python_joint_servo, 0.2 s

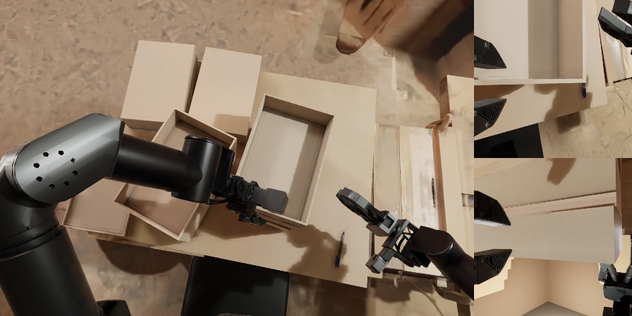R joints -73 -67 124 -80 39 -22 -64, 415 -237 247, 51 86 0, 0 0 100, 31. L joints 53 158 36 -122 84 12 -12, 316 -12 258, -8 -46 -88, -99 15 1, 39. Camera 215 49 1096, 28 5 -96, 18 -98 0
right.servo_j([-1.272, -1.162, 2.172, -1.393, 0.680, -0.391, -1.110])
right.gripper.move(0.031)
left.servo_j([0.926, 2.752, 0.629, -2.135, 1.469, 0.215, -0.210])
left.gripper.move(0.039)

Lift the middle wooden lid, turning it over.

left.servo_j([0.820, 2.724, 0.660, -2.176, 1.523, 0.249, -0.264])
left.gripper.move(0.040)
